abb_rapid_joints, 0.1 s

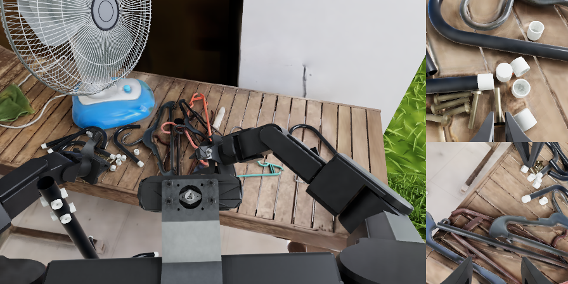R joints -46 22 52 -78 -3 55 5, 470 7 102, 15 80 -58, 87 18 46, 38. L joints 42 -45 -63 66 57 -15 -23, 550 271 17, 58 -41 -70, -58 -81 0, 9. Camera -85 -15 802, 67 -3 -74, -5 -100 0
T_ROB_R: MoveAbsJ [-45.7,22.4,52.3,-77.9,-3.0,55.5,4.7], vmax, fine, tool0;
T_ROB_R: g_MoveTo 38.5;
T_ROB_L: MoveAbsJ [42.2,-44.6,-63.2,66.2,57.5,-14.9,-22.8], vmax, fine, tool0;
T_ROB_L: g_MoveTo 8.7;

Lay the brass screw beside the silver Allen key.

T_ROB_R: MoveAbsJ [-45.5,22.0,52.3,-77.8,-2.7,55.0,4.6], vmax, fine, tool0;
T_ROB_R: g_MoveTo 40.0;
T_ROB_L: MoveAbsJ [42.3,-48.5,-62.1,72.5,59.6,-13.0,-25.8], vmax, fine, tool0;
T_ROB_L: g_MoveTo 0.0;
